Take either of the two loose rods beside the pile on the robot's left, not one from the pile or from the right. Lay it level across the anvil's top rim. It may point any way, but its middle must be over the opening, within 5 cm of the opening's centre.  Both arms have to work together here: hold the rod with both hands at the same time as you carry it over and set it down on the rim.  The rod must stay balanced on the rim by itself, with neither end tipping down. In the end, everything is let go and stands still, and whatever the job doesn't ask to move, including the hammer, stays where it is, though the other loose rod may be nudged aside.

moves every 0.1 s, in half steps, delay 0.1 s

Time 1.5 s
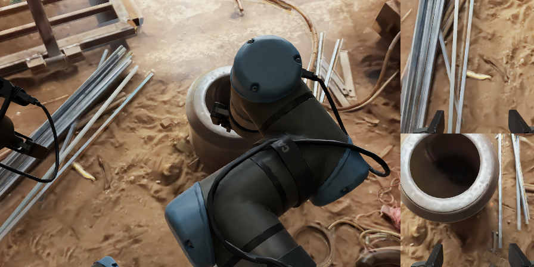C560 R518648337509596527594501466073 L404670335508597522591502458072

R375546579487510506488 L484568501487510504485
R377548579487510506494 L484566501488508503492
R376552577487510506487 L485564500491508505485
R378554576487508506493 L487562499491506505492
R378558576487508506486 L490558501492506502484
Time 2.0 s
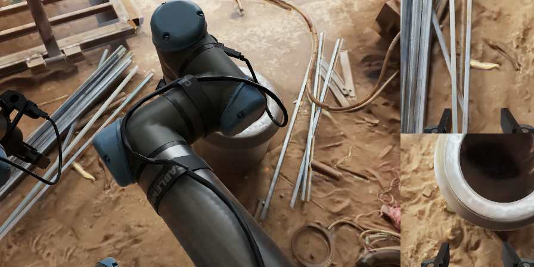C560 R490659355506598517591501459054 L400684335506599513588501452051

R380562576487508506493 L492556500492504502491
R380566574489510505488 L492552500494504502485
R382568573489508505494 L493550498494504502493
R383574571490508503485 L494544500496504501483
R387578570490506503490 L496542499498502501488
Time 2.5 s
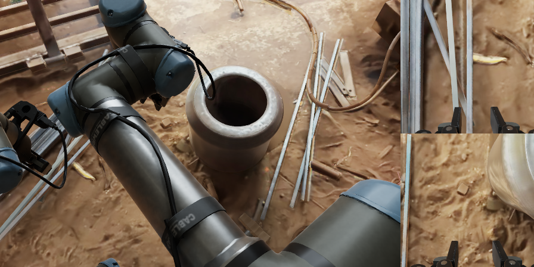C560 R464673372503600508588501453041 L398696335505600508586500449035

R391586569490506503490 L496536499498502501489
R395592568491506505500 L498534499
R399600562493504504500 L498528499
R404604559494504502500 L498526501
R422598547 L498518499
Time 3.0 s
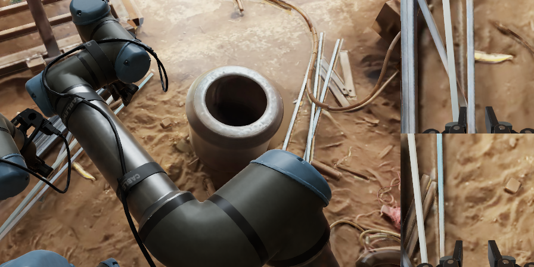C560 R441693387501600502586500449031 L398703335504600507586500449024

R436590539 L498512501
R459570522 L499506498
R470554517 L500504500
R485530506
R492514502
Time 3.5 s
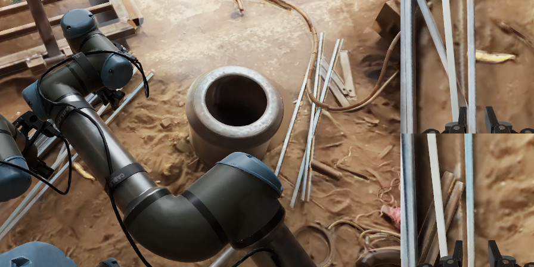C560 R431708393501600501586500449031 L397704335504600507586500449024

R499504498
R499504498
hold
hold
R498496501
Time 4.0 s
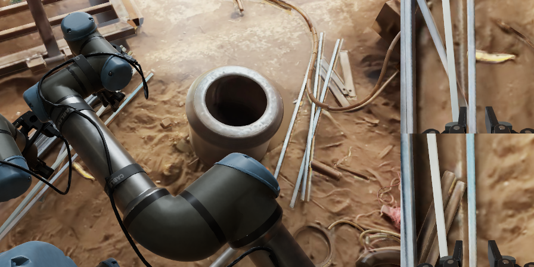C560 R431709393501600501586499449031 L397704335505600507586500449024

R498496501
R496512501 L501516502
R497528503 L501530502
R497550503 L501548502
R499562502498500501500 L501552502498500501500
R501562502 L501552502
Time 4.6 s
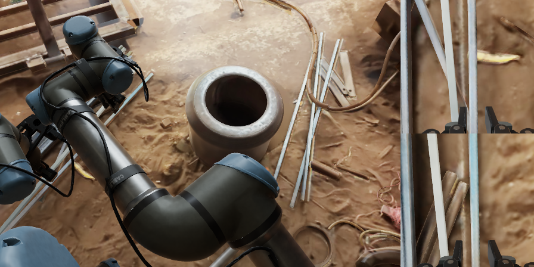C560 R431715393501600501586500449031 L397711336504600507586500448024

R501554502 L502546501
R502542499 L502532499
R502532499 L502522499
R502518499498500501469 L500510500500498500477
R500512500498500501469 L500506500500498500477
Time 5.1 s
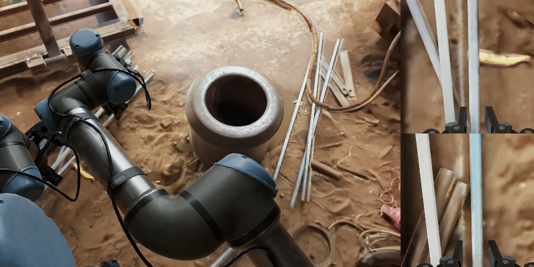C560 R431722394500600501586500449029 L398718336504600507586500449024

R502510499500500500471 L500502500500500500477
R500506500500500500487 L500502500500500500489
R500506500500500500488 L501502498500500500489
R500506500500500500488 L501500498500500500489
R500506500500500500488 L501500498
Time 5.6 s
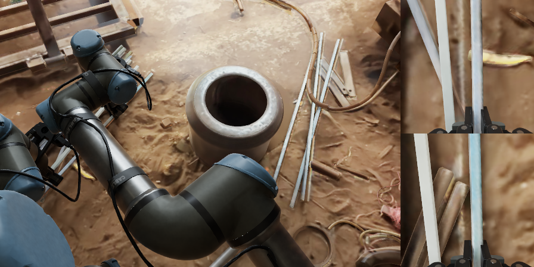C560 R431723394500600501586500449012 L397719336504600507586500449012

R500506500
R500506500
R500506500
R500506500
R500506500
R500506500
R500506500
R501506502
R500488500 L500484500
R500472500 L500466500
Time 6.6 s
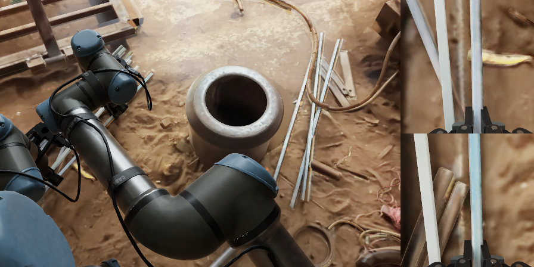C560 R431722393500600500586500449012 L398717336504600506586500449012

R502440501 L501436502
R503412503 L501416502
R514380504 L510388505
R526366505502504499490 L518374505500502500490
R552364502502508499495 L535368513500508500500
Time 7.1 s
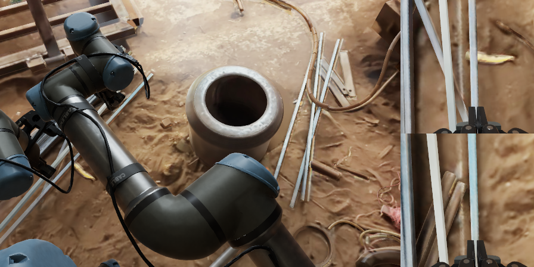C560 R433704393501600500586500449000 L399699336504600506586499448000

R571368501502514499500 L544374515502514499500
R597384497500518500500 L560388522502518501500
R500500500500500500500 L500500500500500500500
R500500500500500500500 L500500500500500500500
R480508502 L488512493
